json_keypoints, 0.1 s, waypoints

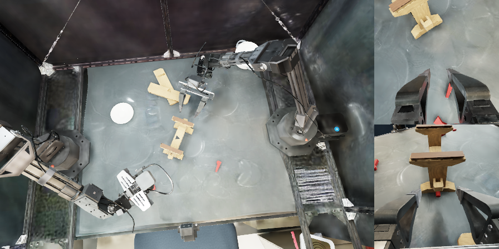R 112 -48 66, -83 43 -36, 47 88 0, 56. L -134 120 73, 43 -46 -78, -83 -55 -13, 26. Camera -222 -22 923, 31 -2 -95, -10 -99 -2
{"right": {"points": [211.2, -99.7, 109.5, 94.4, -81.2, 66.2, 129.8, -14.1, 65.9]}, "left": {"points": [-185.9, 175.2, 166.3, -153.5, 107.5, 69.9, -115.3, 132.9, 75.9]}}

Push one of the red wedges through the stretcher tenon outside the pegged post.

{"right": {"points": [210.5, -100.4, 109.2, 94.0, -81.8, 65.7, 129.2, -14.9, 65.5]}, "left": {"points": [-184.2, 201.9, 173.2, -179.0, 140.8, 67.5, -136.1, 156.7, 70.3]}}
